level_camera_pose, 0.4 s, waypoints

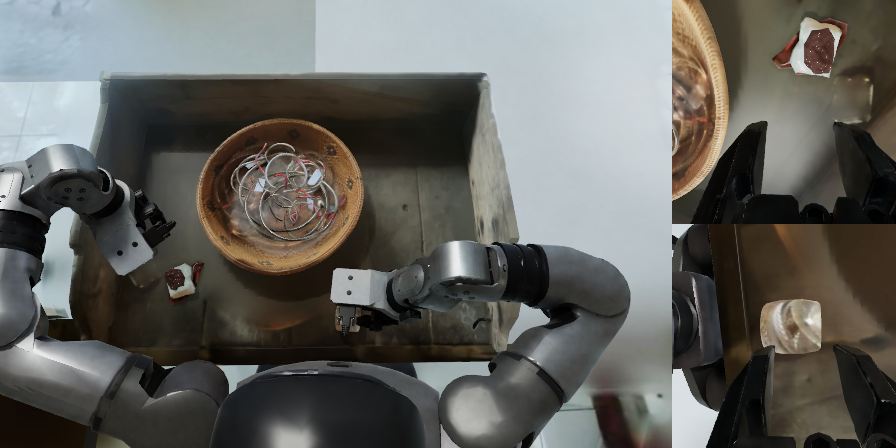R 38 598 61, -43 90 -8, 9 13 99, 34. L -273 536 159, 7 99 -12, -86 0 -52, 38. Camera 665, 0 95 32, 100 0 0
R509649265457590492509513599034 L432634290507599488414500448038

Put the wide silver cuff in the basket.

R506660263458590492510514599068 L432634290507599488414500448039
